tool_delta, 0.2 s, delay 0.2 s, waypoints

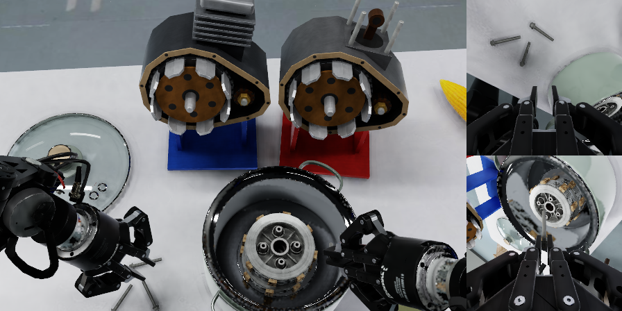R 134 685 210, -50 78 38, 20 53 -82, 10. L -134 775 220, 38 93 -2, 58 -22 78, 22. Camera 902, 0 89 46, 100 0 0

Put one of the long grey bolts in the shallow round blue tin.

R547516496501519492490 L503492521510508513501
